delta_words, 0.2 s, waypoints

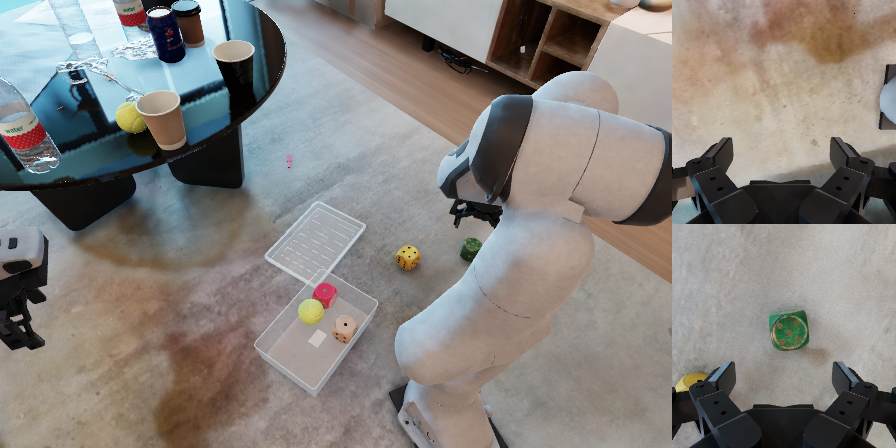R 355 849 701, 0 100 0, 89 0 -45, 85. L -511 667 351, 1 100 -1, 38 -1 -92, 85. Camera 973, 0 76 65, 100 0 0

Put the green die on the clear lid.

R right 7 down 5 away 4 ccw 1
